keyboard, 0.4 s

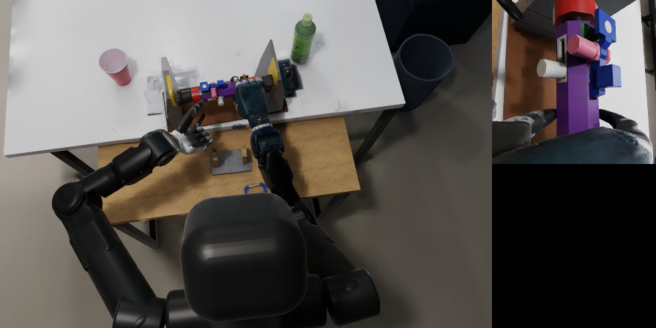R -48 1029 577, -57 63 53, -11 -70 71, 41, tips -20 93 158, -25 154 172, -25 101 110, -42 106 103, -57 111 98. L -135 1010 506, 44 -1 90, -1 100 1, 68, tips 7 82 167, 2 159 184, 26 102 112, 42 102 104, 58 110 101. Camera 1219, -1 95 33, 100 1 0

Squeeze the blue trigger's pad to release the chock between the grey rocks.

R> w16 x41 L> d1 f1 w29 q3 z7
